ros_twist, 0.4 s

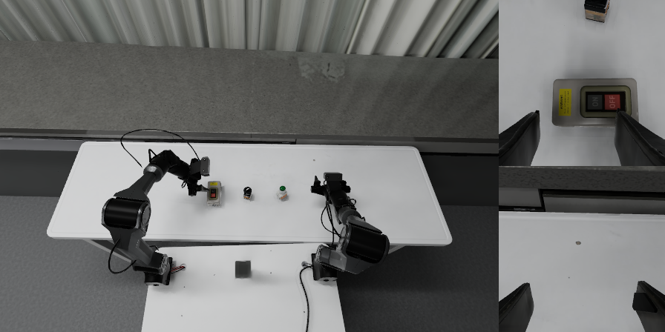R 307 -336 101, 88 -3 -47, -3 -100 0, 69. L 301 139 110, 9 -50 -86, -99 1 -10, 57. Camera -170 -17 1029, 51 -2 -86, -3 -100 0

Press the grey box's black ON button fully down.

right_twist: {linear: {x: 0.000, y: 0.000, z: 0.000}, angular: {x: 0.00, y: 0.00, z: 0.00}}
right_gripper: {position: 0.070}
left_twist: {linear: {x: 0.000, y: 0.001, z: -0.001}, angular: {x: -0.01, y: 0.01, z: -0.01}}
left_gripper: {position: 0.058}
